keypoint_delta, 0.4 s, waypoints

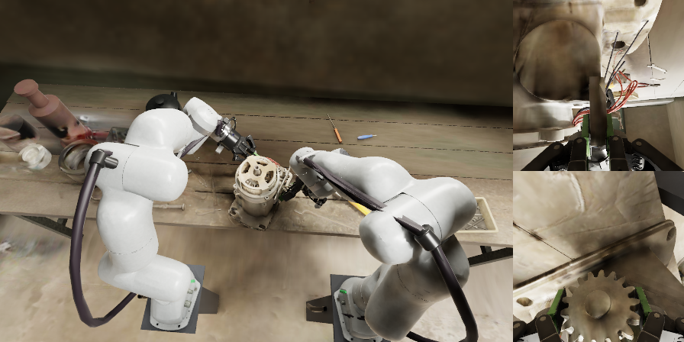R 122 1074 459, -51 86 -2, -55 -35 -76, 77. L -2 978 570, 73 58 -36, 45 -2 89, 18. Camera 1154, 0 88 47, 100 0 0

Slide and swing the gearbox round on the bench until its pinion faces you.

R494494489475484467518511536 L512495512492499485507500516
